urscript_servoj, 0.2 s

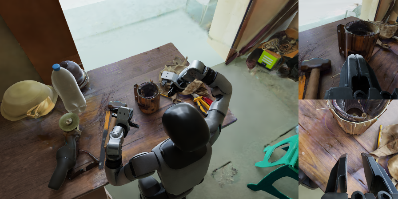R joints -91 -69 45 0 95 93 7, 291 -127 169, 26 32 -91, 73 -68 -3, 21. L joints -22 34 18 -49 -55 73 -12, 282 78 163, 70 -66 -26, -69 -73 0, 0. Camera -216 217 973, 52 -24 -82, -42 -91 0
servoj([-1.5928, -1.1965, 0.7840, -0.0018, 1.6632, 1.6146, 0.1239]) # right
rq_move(190) # right
servoj([-0.3781, 0.6014, 0.3101, -0.8606, -0.9671, 1.2697, -0.2064]) # left
rq_move(255) # left

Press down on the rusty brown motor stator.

servoj([-1.7437, -1.1174, 0.9509, 0.1334, 1.7096, 1.6158, 0.0858]) # right
rq_move(193) # right
servoj([-0.4336, 0.6155, 0.2239, -0.8099, -0.9961, 1.2262, -0.1442]) # left
